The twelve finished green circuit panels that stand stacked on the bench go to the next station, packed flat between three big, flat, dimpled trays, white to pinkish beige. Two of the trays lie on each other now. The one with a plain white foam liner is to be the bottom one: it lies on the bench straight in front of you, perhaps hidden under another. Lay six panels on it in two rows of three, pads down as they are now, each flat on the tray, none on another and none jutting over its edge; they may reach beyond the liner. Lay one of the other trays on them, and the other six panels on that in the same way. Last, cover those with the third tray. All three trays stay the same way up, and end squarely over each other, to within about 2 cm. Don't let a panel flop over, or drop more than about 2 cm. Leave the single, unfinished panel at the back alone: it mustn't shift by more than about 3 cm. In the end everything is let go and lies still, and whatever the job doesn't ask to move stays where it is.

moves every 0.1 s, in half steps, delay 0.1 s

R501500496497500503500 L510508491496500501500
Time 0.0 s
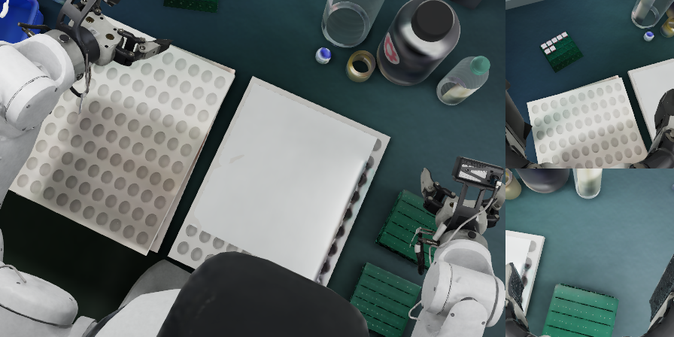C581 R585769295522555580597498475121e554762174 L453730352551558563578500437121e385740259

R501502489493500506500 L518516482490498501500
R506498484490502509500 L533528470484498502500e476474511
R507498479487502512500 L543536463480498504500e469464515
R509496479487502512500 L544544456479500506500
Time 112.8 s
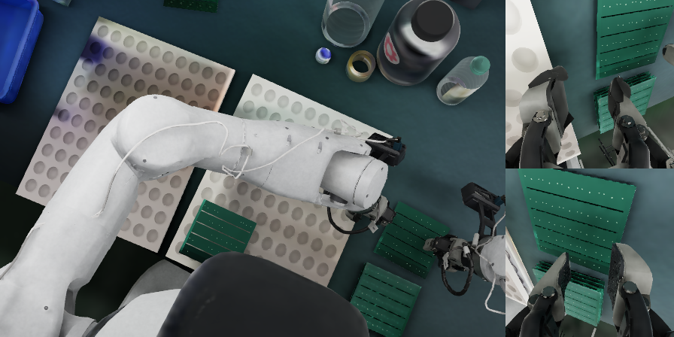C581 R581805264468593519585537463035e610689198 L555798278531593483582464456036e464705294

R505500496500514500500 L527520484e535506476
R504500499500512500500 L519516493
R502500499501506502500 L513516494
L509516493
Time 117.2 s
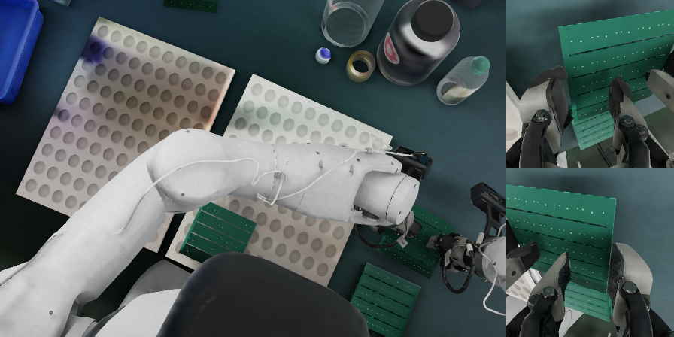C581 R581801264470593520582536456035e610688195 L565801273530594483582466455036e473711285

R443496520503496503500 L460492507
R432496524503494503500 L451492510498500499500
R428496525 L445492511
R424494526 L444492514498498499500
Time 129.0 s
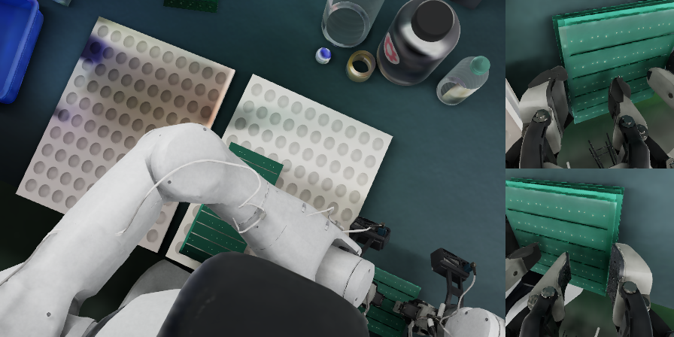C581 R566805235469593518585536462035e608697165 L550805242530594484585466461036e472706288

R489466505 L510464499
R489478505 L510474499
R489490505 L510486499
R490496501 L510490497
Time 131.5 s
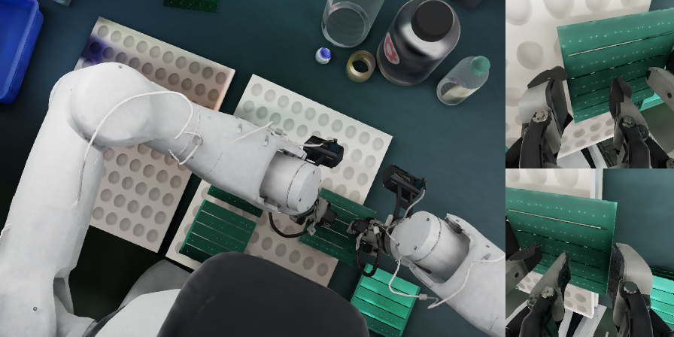C581 R544800272469593518585536462036e606695211 L527801279530594484585466460037e448691303

R454496563 L473490558e457490510
R455496563 L473492560e459494510
R455498561 L475492557
R455498561 L473492558
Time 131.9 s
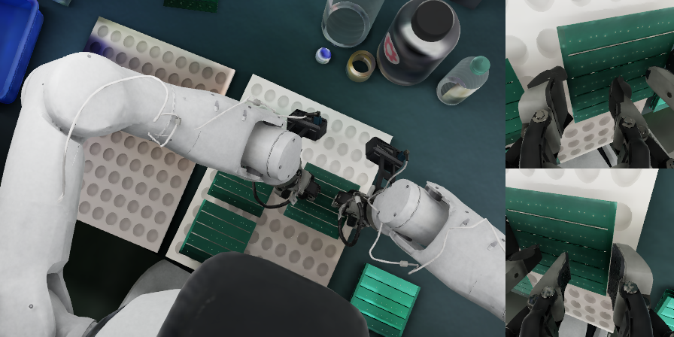C581 R536800286469593519585536462036e599697224 L519801293530594484585466460037e440689305

R453498561 L473492558
R453498561 L473492560
R453498561 L473494558
R453496561 L473494560
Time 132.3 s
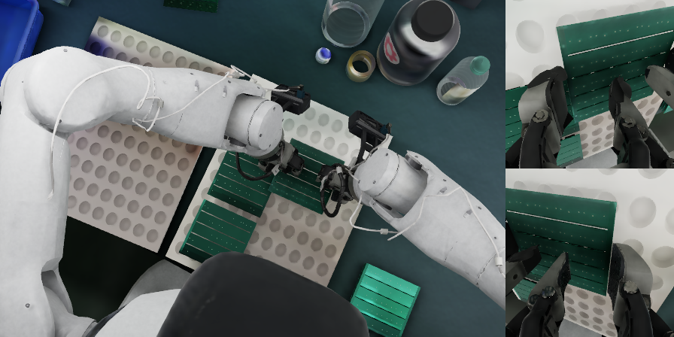C581 R529800297469593518585536462036e593699233 L513800303530594484585466460037e436687306

R453496561 L473494558
R453498561 L471494558
R453498561 L471494558
R453498561 L471494560
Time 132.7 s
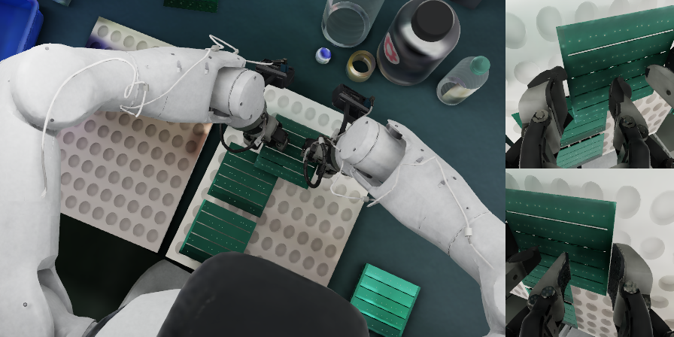C581 R522800309469593518585536462036e583701241 L506800315530594484585466460037e431686306

R452498559 L473494560e477510500
R454500557 L472496556e479512500
R468500534 L488498530
R478510519 L496508516
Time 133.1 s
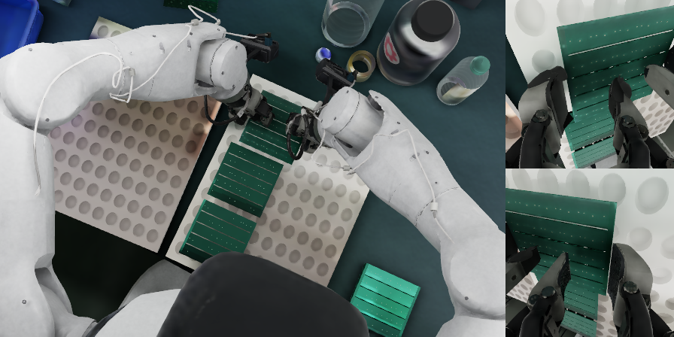C581 R515800321469593519585536463036e572704248 L499800328530594484585466461037e428688306

R480520516 L497516511
R482520509 L499516504
R488514501 L504512499
R495508495 L503506497
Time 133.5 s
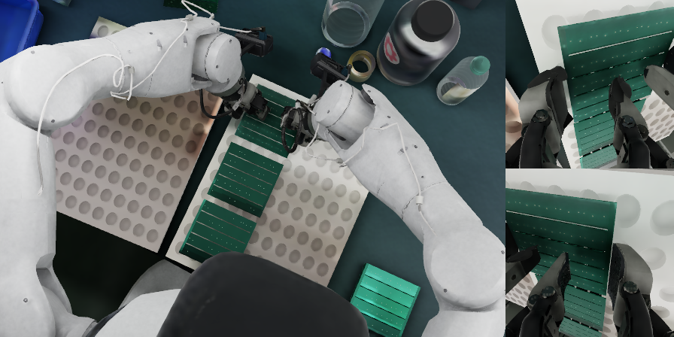C581 R514803323468593519585537463036e568706250 L497803330530594484585466461037e428690306

R500504492 L498502499
R504502491 L492500502
R510500491 L487498506
R509492495 L488490508
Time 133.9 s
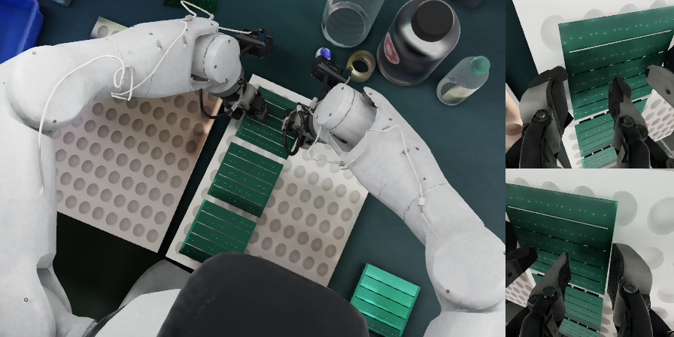C581 R514803322468593519585537463035e569706249 L497803330531594483585465460036e428690306

R508486498 L491482505
R503476497 L495472505
R503470495 L493468506
R501480498 L497478505
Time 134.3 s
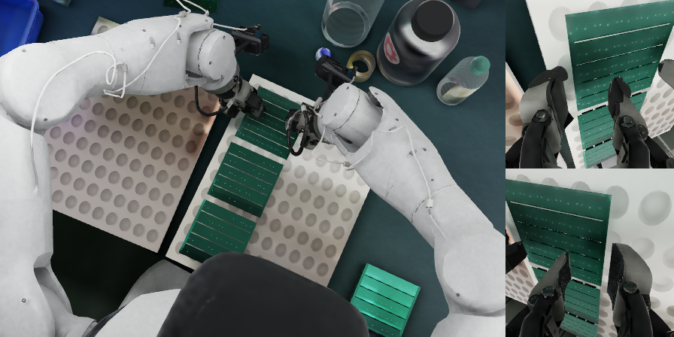C581 R516800321468593519585537463035e571704249 L495800330531594483585465460036e426688306

R500494500 L499490504
hold
L499498502
L499498502
L499498502
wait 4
R506502486 L507500490
R513502473 L514500477
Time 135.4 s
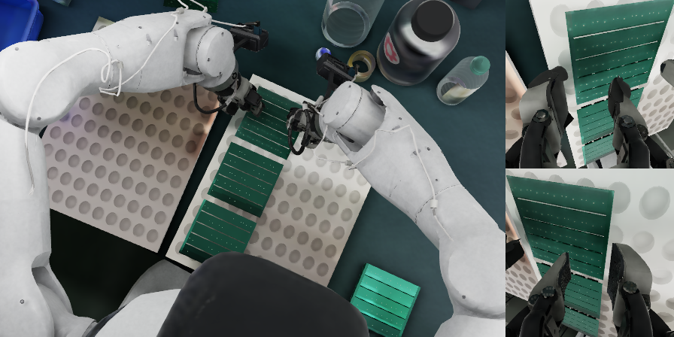C581 R516798321468593519585537463035e573702248 L495798330531594484585465461036e425687306

R527502457 L527500455
R537500446 L537500442
R541500438 L543502434
R539500439 L542502434
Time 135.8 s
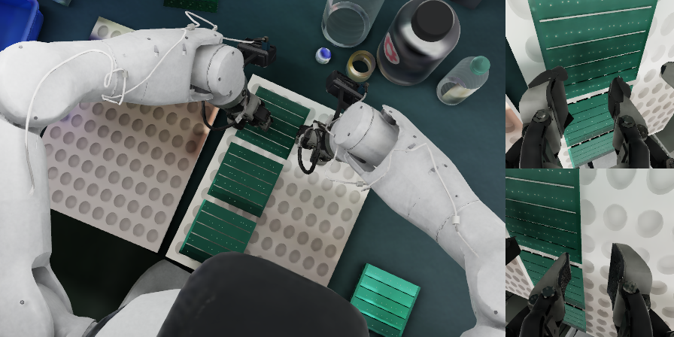C581 R522799310468593519585537463035e583701242 L501799321531594484585465461036e427686306

R537500440 L540502435
R538500437 L539502433
R539500439 L541502432
R537502440 L540504430e515520500
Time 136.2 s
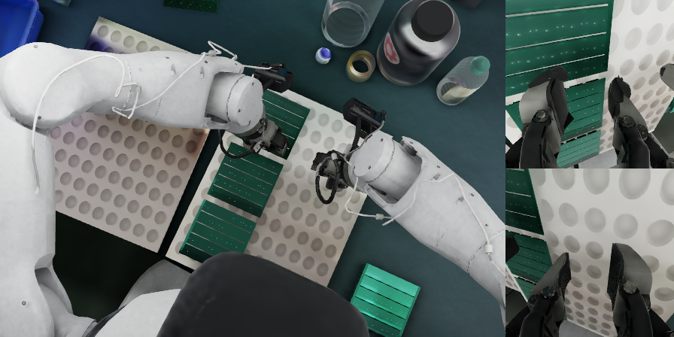C581 R530799298468593519585537463035e592698233 L508799309531594485585465461036e430687306

R537500440 L539504431e515524500
R536500438 L540504430
R537500440 L540502430
R537500440 L539502431
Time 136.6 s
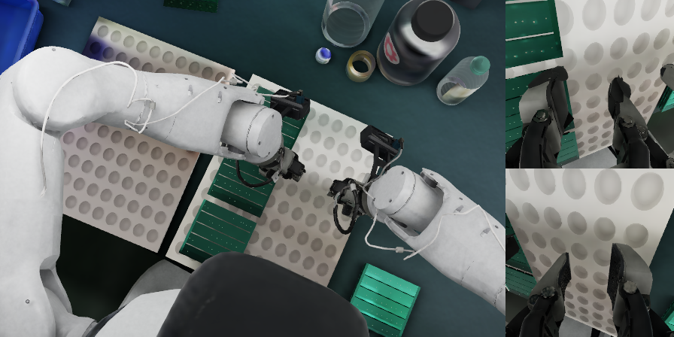C581 R537800285468593519585537463035e600696222 L516799296531594485585465461036e434691306

R537500440501502502500 L539504431
R537500440 L541504432
R537500440 L540502430
R537500440 L539502431
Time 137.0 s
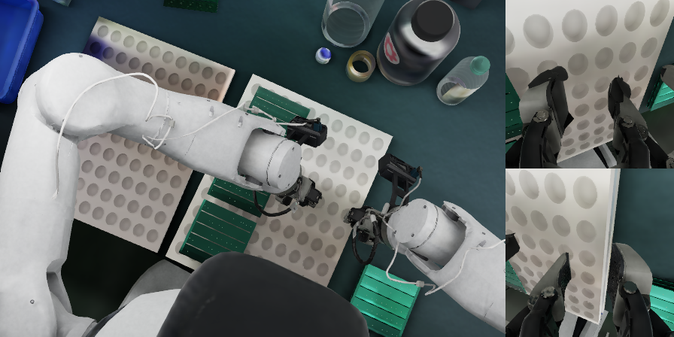C581 R544800275467593519585538463035e606695212 L522800285531594485585466461036e440694305

R536500438 L539502431
R534500438 L539504431
R535500440 L539502431e534532486
R535500440 L539502431
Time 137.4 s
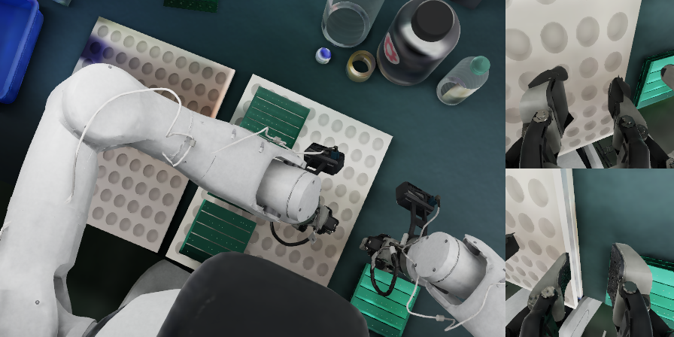C581 R552801260467593519585537463035e610693197 L530801271531594485585466460036e448699302

R535500440 L539502433
R535500440 L539502433499500498500
R535500442 L539504433
R532500445 L537504433e551510475
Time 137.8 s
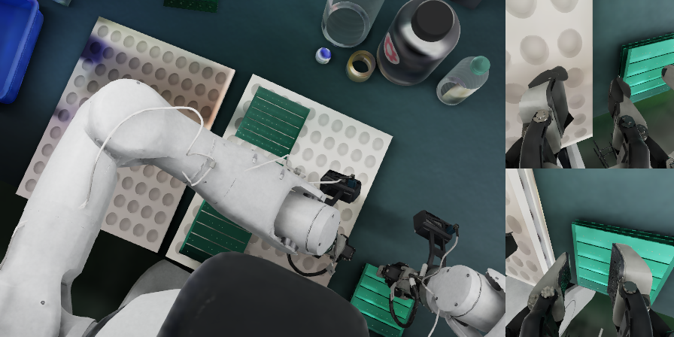C581 R560802248467593518585537463035e611693183 L538801259531594485585465461036e455704299

R518498468 L523502458e539494483
R515498473 L521500471
R517498470 L521502473
R517500470 L521502463
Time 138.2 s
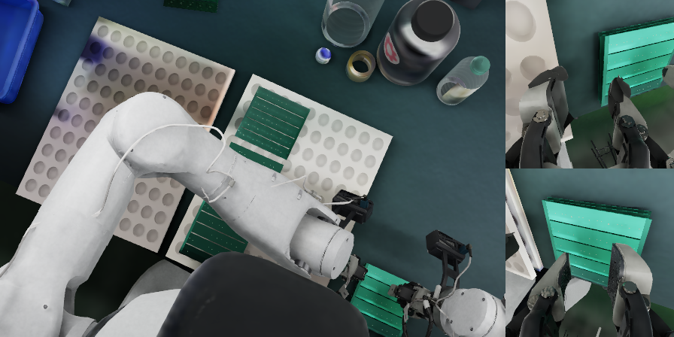C581 R564802241467593518585537463035e610695173 L542802252531594485585465461036e461705296

R512498478 L516502468e529496484
R510498483 L516500475e527490486
R507498488 L514500484
R506498490 L511500487
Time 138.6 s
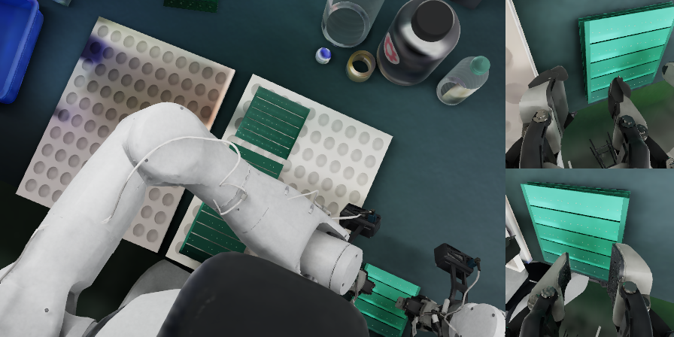C581 R567802236467593519585537463035e607697164 L545802247531594484585465461036e466705293

R504498491 L508502485
R504498491 L508502485
R504500491 L508500485e516494491
R504500493 L510500483e516492491
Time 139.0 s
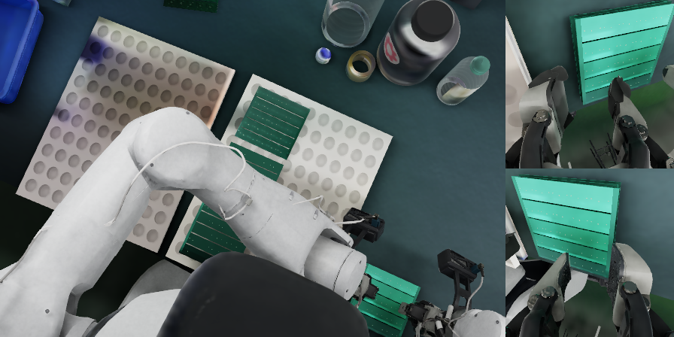C581 R568802234467593519585537463035e606698160 L546802245531594484585465461036e468705292

R503498495 L506500492
L503500497
R499498504
R499498504
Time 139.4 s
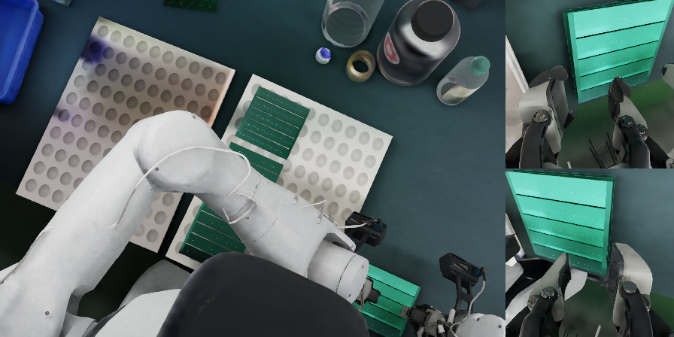C581 R568802233467593519585538462035e605699158 L547802243531594484585465461036e469705291

R499498502
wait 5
R501510502 L501510498
R499520502 L503522497
R499530496498498499500 L502530493
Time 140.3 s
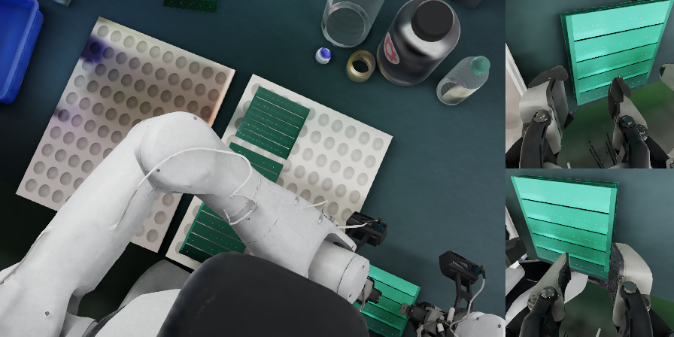C581 R568803234467592520585538463035e606698160 L548803243532594485585465461036e470705290

R498532494 L502532493
R498524494 L500522494
R500516492 L498514494
R495510497 L504506493
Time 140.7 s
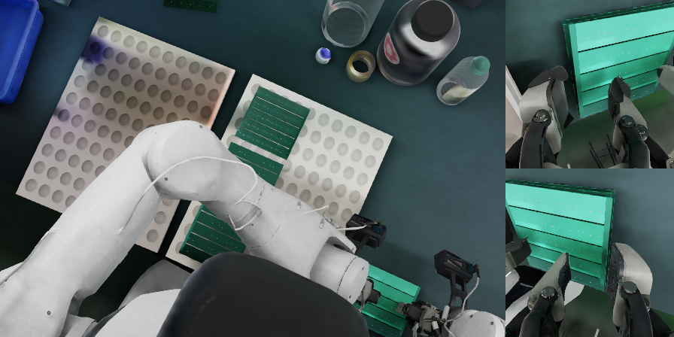C581 R568808234467592520585538463035e608697166 L548808243532594485585465461036e471708288

R490506501 L510502491
R488502501 L512500490
R488500501 L510500491
R492498500 L507496494
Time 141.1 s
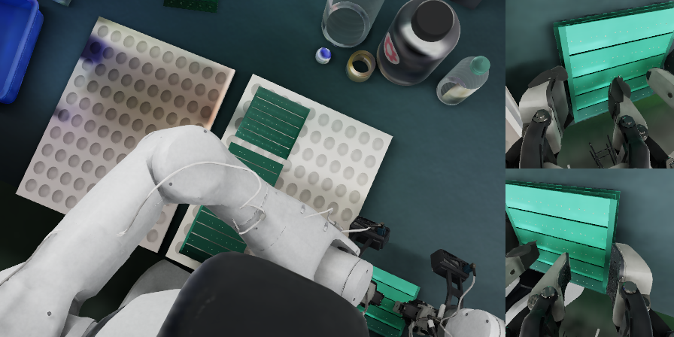C581 R566808235468593519585537463035e609696168 L550809242531594485585465461036e472708287

R492494500 L504492493
R490480501 L506478492e493502506
R490468503 L507466494e492496509
R491462505 L509460493
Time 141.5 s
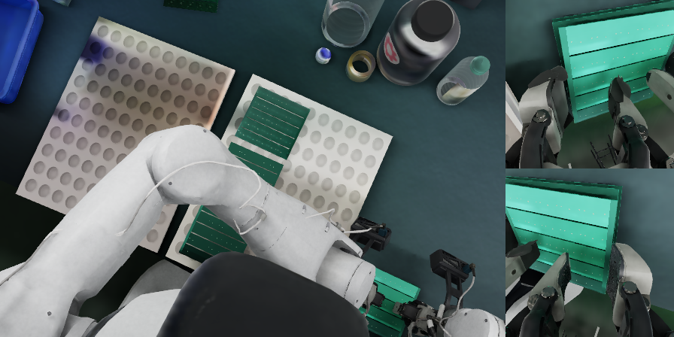C581 R566806234469593518585536462035e608697165 L550806242530594485585466460036e472708287

R491460505 L509456493
R491474507 L509470495
R491488507 L509484495
R490494503 L509492493
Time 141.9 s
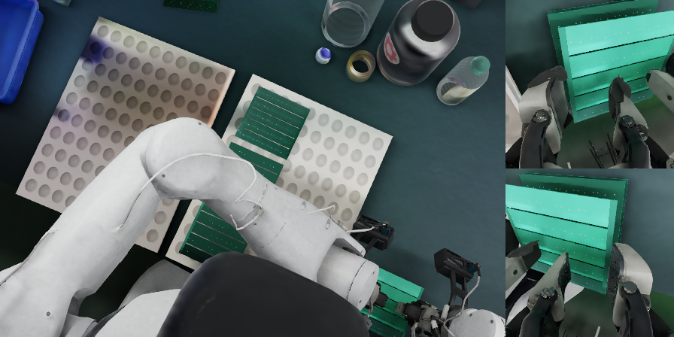C581 R566801234469593518585536462035e606698161 L550802242530594485586466460037e471706289

R490496501 L508492491
R490496501 L508492491
R490496503 L509492493
R490496503 L509492493
R490496501 L508492491
R479496506 L497492497
R469496509 L487492499
R451496512 L470492504
R439498513 L459492508
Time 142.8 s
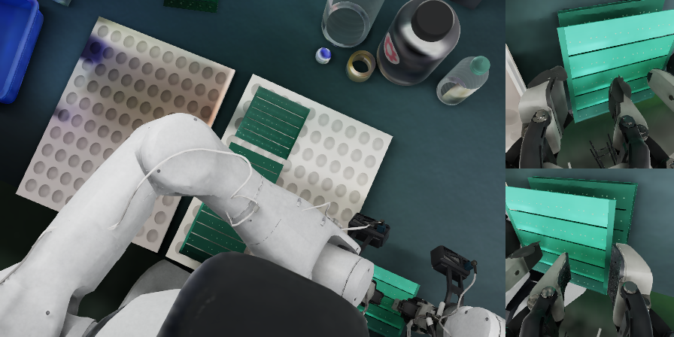C581 R563801236469593519585536462036e607697164 L547802243530594486586467461037e469705291

R428498516 L449492510
R424498518 L443492512e459474530
R422496518499494502500 L442492515e459470530
R420496519499496504500 L440492515
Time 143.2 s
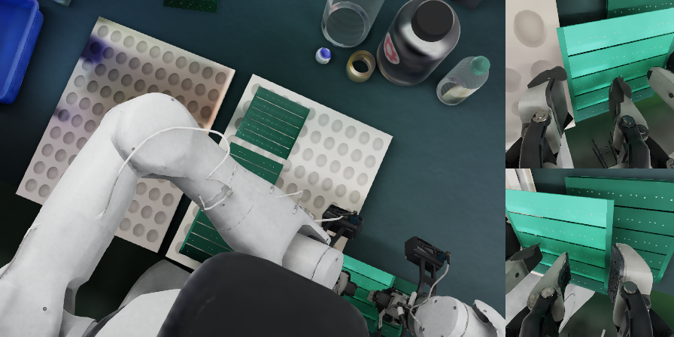C581 R550801241469593519585536461036e610695179 L533802248530594485586466461037e459702297

R420496519 L440492517
R422496518 L442492515
R423498520 L442492516
R421498521 L440492517
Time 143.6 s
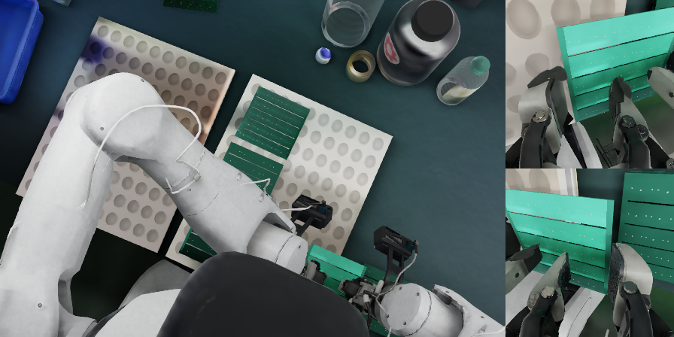C581 R536801246469593519585536461036e610697194 L520801252530594485586466461037e449698302

R422498518 L442494516
R424498518 L444496514
R451498510 L469496507
R465504510 L482500503e472504504
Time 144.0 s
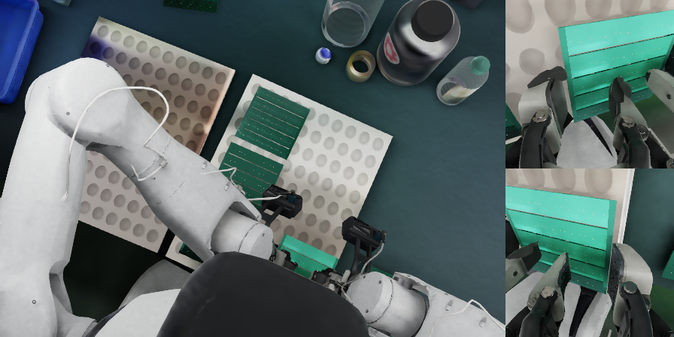C581 R524801249468593518585537462036e607701206 L508802256530594485586467461037e440695305

R466512512 L482504503497502497500e472508504
R471512506 L487508498
R484510502e491498526 L500506494
R498506501e496488516 L503502497
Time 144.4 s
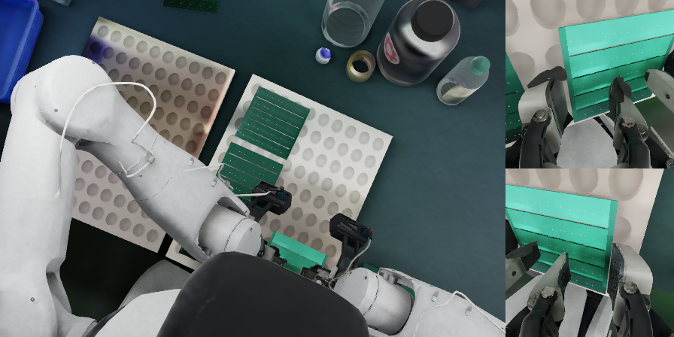C581 R521804250468593518585537462036e606703210 L505804257530594484586467460037e436696305

R505502496 L499500498
R509500495 L494498502
R512498492 L488498503
R511492495 L488490503
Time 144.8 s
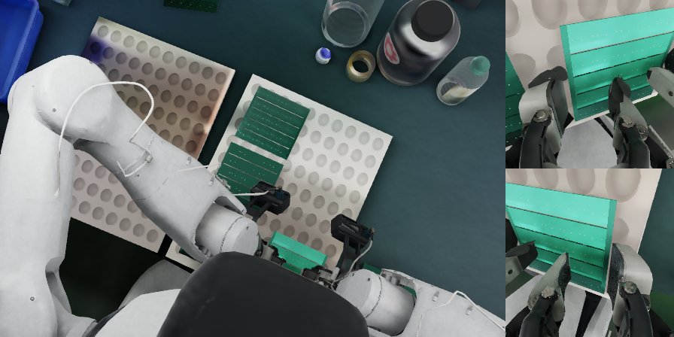C581 R522803249467592519585538463035e606701210 L504804258531594484585465460036e435696306

R507486496 L492482502
R505476496 L494474502
R505470496 L497468503
R504482499e502482499 L498480501
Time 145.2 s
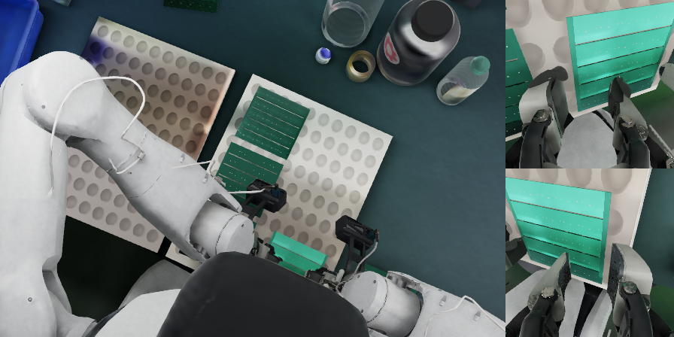C581 R523799248467593518585538463035e607699208 L503799258531594484585465460036e433693306

R500494500e500488506 L498492501
hold
hold
hold
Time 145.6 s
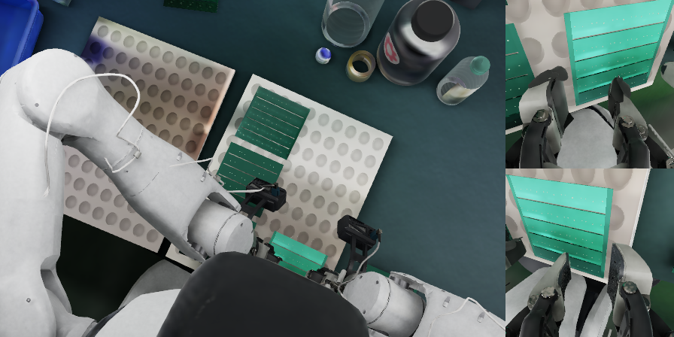C581 R523798248467593519585538463035e608696206 L502798258531594484585465460036e433692306

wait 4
R513502496 L513500496
R526502490 L527500492
R546502487 L547502482
R557502482 L558504477
R565504481 L564504476
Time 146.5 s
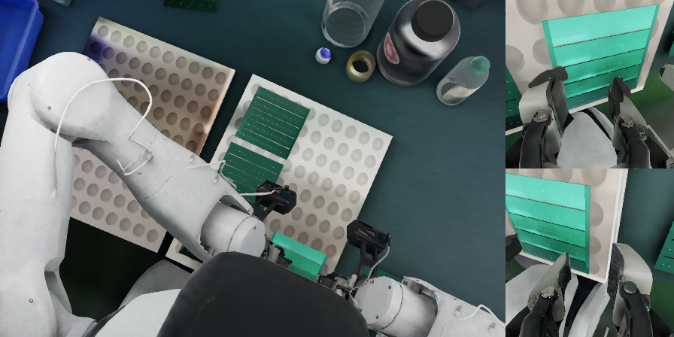C581 R530799246467592518585538464035e609695201 L509798256531594484585465461036e437694305

R565504479 L564506478
R567504481 L564504478
R568502483 L564504476
R568504483 L564504476
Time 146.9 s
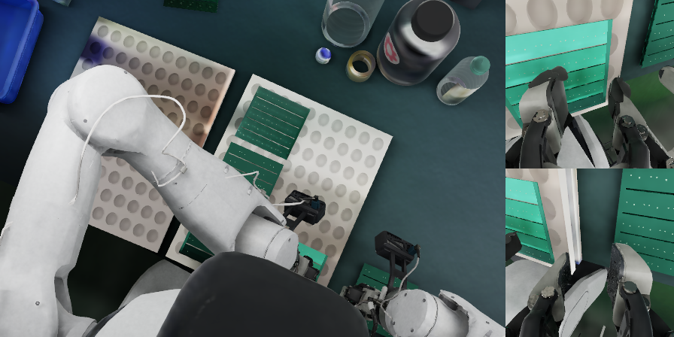C581 R543799241466592518585538464035e611692186 L523799252531594484585465460036e450698302

R566506483 L562506476
R566508483 L562508476500498500500
R564508484 L560510477
R541506492 L539506485
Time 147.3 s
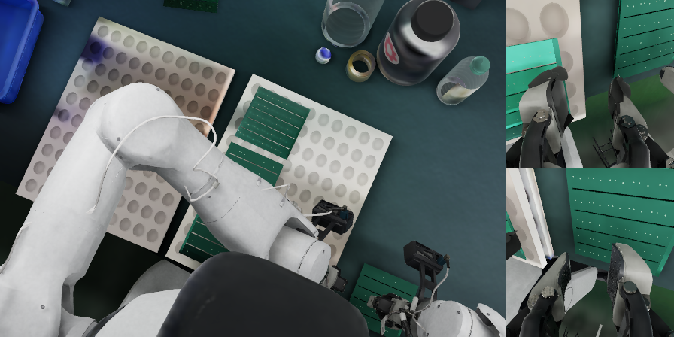C581 R554800237466593518585538464035e610692174 L534800248531594484585465461036e458701298

R534506495 L532508487
R535508490 L531510485
R535510492 L531508483
R527508494 L525508487
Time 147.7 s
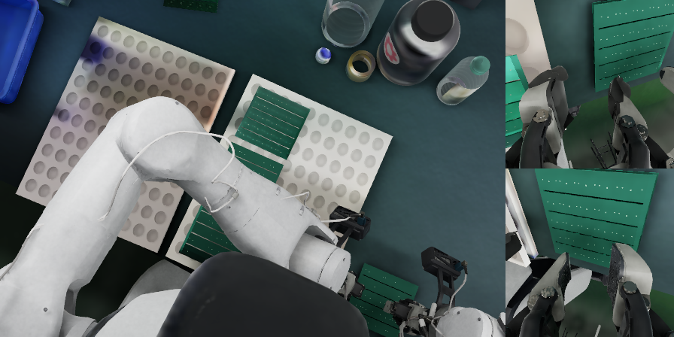C581 R562802235467593518585538463035e608695166 L541802245531594484585465461036e465704294

R524506495 L522506490e523496485
R519506495 L518506489e521494488
R517504495 L513506494
R515504496 L512504497
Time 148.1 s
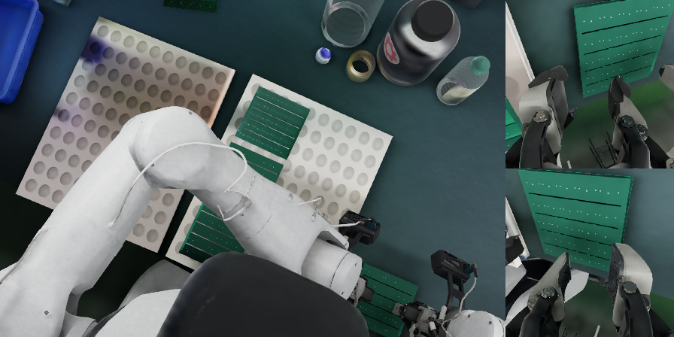C581 R566803233467593518585538463035e607697162 L545803244531594484585465461036e468704292

R514504498 L513504494
R515506496 L512506492
R513504496 L508506491
R508502500 L505504495
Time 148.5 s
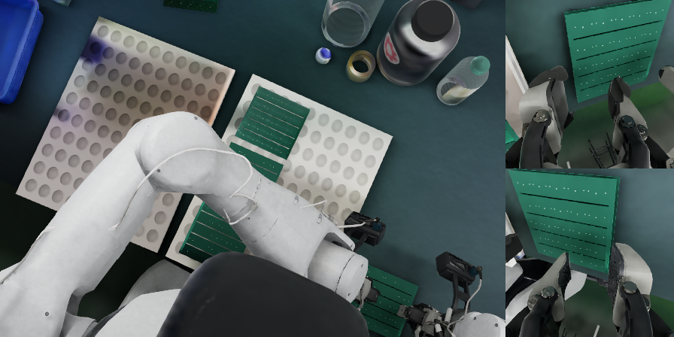C581 R568803233467593518585538463035e606698160 L547803243531594484585465461036e470704290

R504500501 L501502496
L499502496
L499502496
L499502496
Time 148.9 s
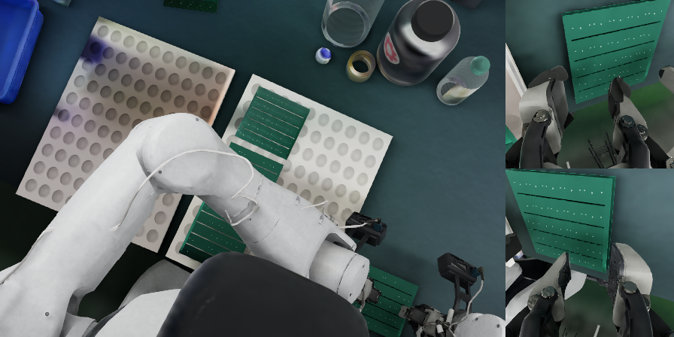C581 R568804233467593518585538463035e606698160 L547803243531594484585465461036e470704290

hold
hold
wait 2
R499512502 L502512499500498500500
R497522503500496500500 L501522498
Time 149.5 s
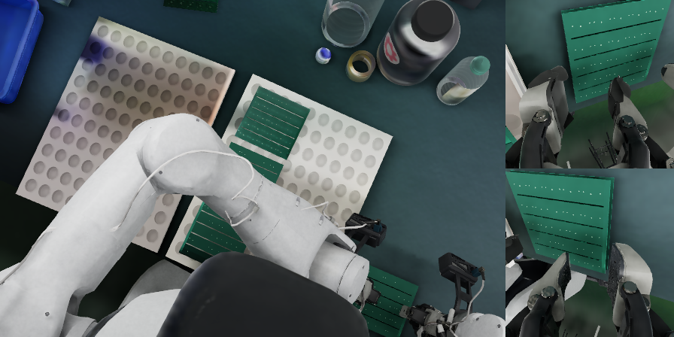C581 R568804233467592519585538463035e606698161 L547804243531594484585465461036e470705290

R496532495498494499500 L501528496
R495534495498496499500 L501530498499498498500
R495524495 L499522498
R496514495 L498514499
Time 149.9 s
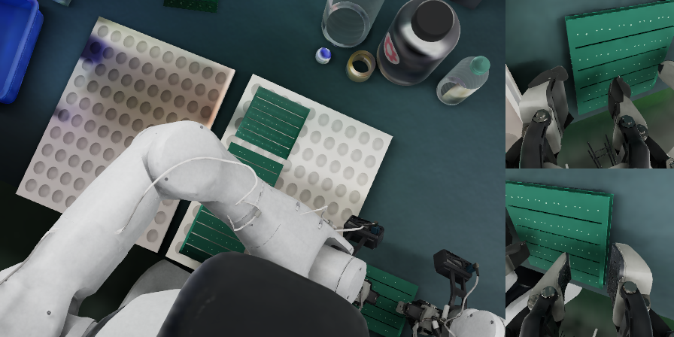C581 R568809234467592519586538465035e609693171 L547809242532593484585464462036e471708288

R493506498 L508504498
R488504501 L513500496e502516493
R484502502 L515498494e502516491
R482500503 L512498492
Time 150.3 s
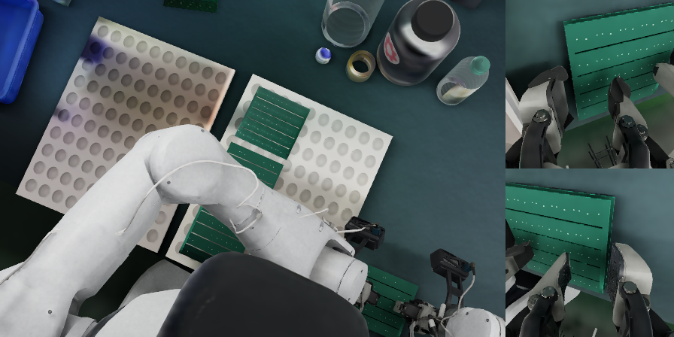C581 R566810235467593519586537464035e610693174 L549810242532594485586465462036e471710287

R488496501 L507494496
R491490498 L505490496
R491474498 L507474496
R490462501 L508458498
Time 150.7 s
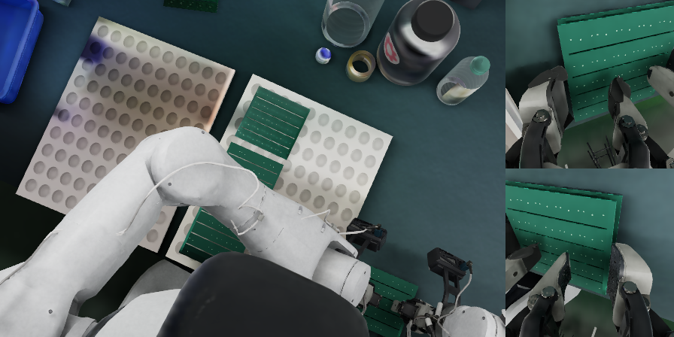C581 R566808234468593517586536464035e610693172 L549809241531594484586465462036e471710287

R489456505 L509450502
R489452505 L511448501
R489470505 L511466501
R490488507 L509484502
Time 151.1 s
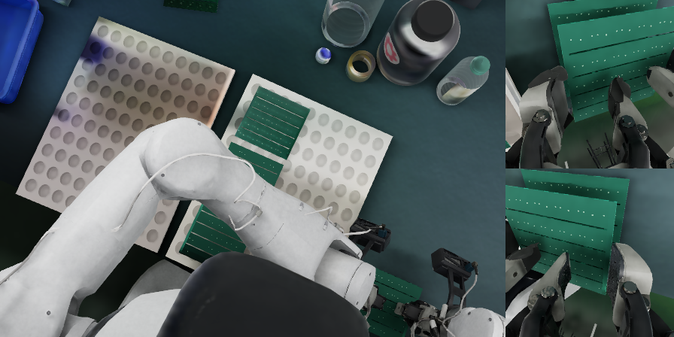C581 R566801235468593518586536464035e608695164 L549802241531594485586466462036e471707289

R488494501 L508492498
R488496501 L508492498
R488496501 L508492498
R489496499 L509492495
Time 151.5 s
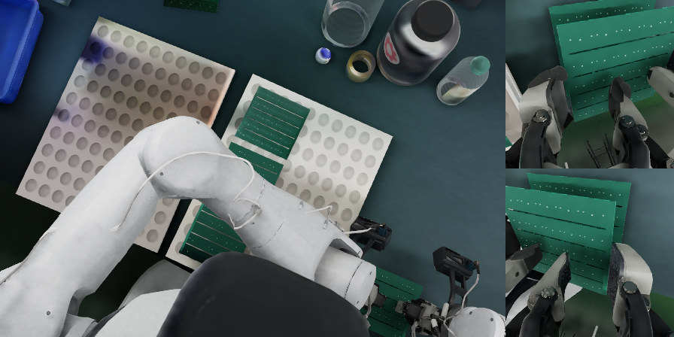C581 R566801235468593518586536464035e607696163 L549802241531594485586466462036e471706289

R489496499 L509492495
R489496499 L509492495
R489498499 L507492496
R489498499 L507492496
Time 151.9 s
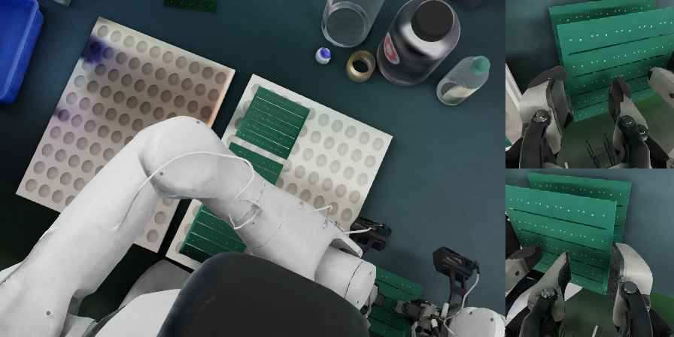C581 R566801235468593518586536464035e608695164 L549802241531594485586466462036e471706289

R489498499 L509492495
R483496507 L503490503
R479496514 L497490511
R468496528 L488490524
R461496538 L479490535
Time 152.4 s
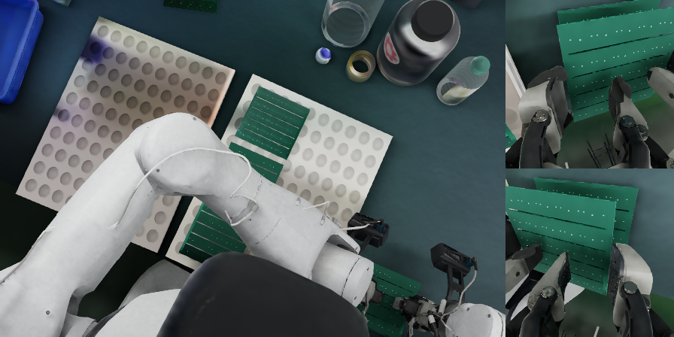C581 R564801238468593519585537463035e609693169 L547801244531594485586466462037e469705291

R455494546 L473488545
R450494552 L471486550e467460530
R449496554 L467488553e466460528
R447498555 L466488555499502498500
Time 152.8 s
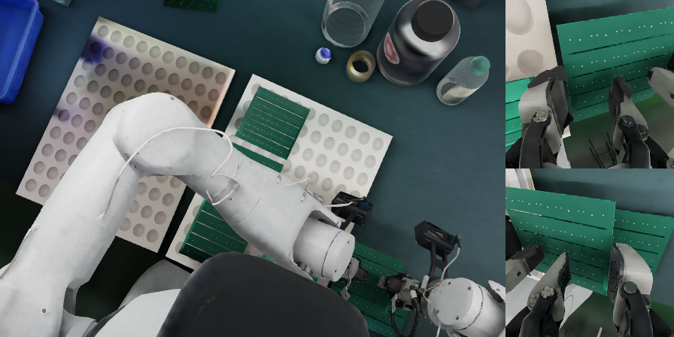C581 R557800248468593518585537463036e611688186 L540801254531594485586466462037e462700296

R447498557501498502500 L468490555
R449498556 L468490555
R449498556 L468492555
R449498556501498502500 L468492555499502496500
